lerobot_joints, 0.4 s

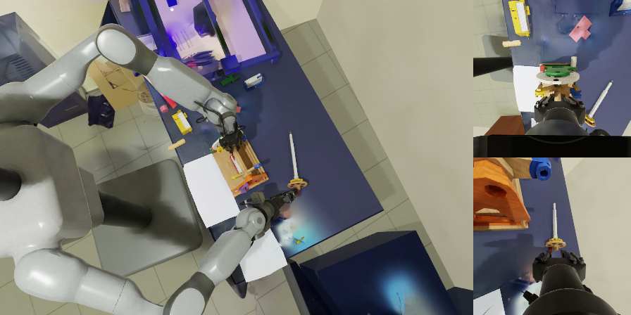R joints 7 48 -70 66 18 -16 -9, 745 -217 70, 72 20 -67, 70 -11 71, 32. L joints -40 -77 105 -67 109 -26 -40, 576 7 132, 3 -25 -97, 99 11 1, 21. Camera 461 -308 1344, 9 23 -97, 93 -36 0
{"right_j1.pos": 7.2, "right_j2.pos": 48.4, "right_j3.pos": -70.4, "right_j4.pos": 66.3, "right_j5.pos": 18.2, "right_j6.pos": -15.7, "right_j7.pos": -9.0, "right_grip.pos": 36, "left_j1.pos": -40.1, "left_j2.pos": -77.4, "left_j3.pos": 105.3, "left_j4.pos": -67.2, "left_j5.pos": 108.7, "left_j6.pos": -26.2, "left_j7.pos": -39.6, "left_grip.pos": 23}

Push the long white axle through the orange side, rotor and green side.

{"right_j1.pos": 6.9, "right_j2.pos": 49.7, "right_j3.pos": -70.2, "right_j4.pos": 64.1, "right_j5.pos": 18.6, "right_j6.pos": -14.9, "right_j7.pos": -9.2, "right_grip.pos": 37, "left_j1.pos": -40.1, "left_j2.pos": -77.4, "left_j3.pos": 105.3, "left_j4.pos": -67.2, "left_j5.pos": 108.7, "left_j6.pos": -26.2, "left_j7.pos": -39.6, "left_grip.pos": 0}
